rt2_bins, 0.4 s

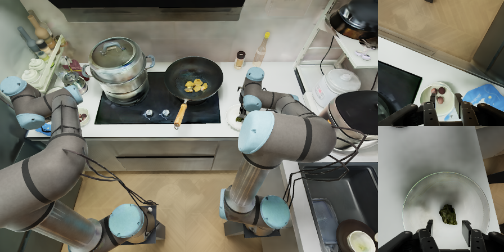R 542 -277 76, 0 0 -100, -95 30 0, 50. L 491 649 194, 21 0 -98, -33 94 -7, 34. Camera -97 48 1067, 50 -2 -87, -5 -100 0

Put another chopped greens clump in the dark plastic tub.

0 128 128 128 128 128 128 107 128 128 128 128 128 128 156
